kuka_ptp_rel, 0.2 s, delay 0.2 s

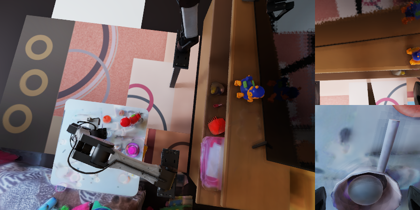R joints 165 169 110 -32 0 61, -437 -196 34, 2 -1 -100, 97 26 2, 86. L joints 12 77 97 -84 7 11, 274 347 592, 46 -3 -89, -1 -100 3, 98. Camera -74 -136 1091, -2 16 -99, 99 13 0

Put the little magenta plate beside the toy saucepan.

R: PTP_REL {A1 0.42, A2 -5.20, A3 -10.84, A4 5.88, A5 0.68, A6 -5.35}
R: GRIP(98.2)
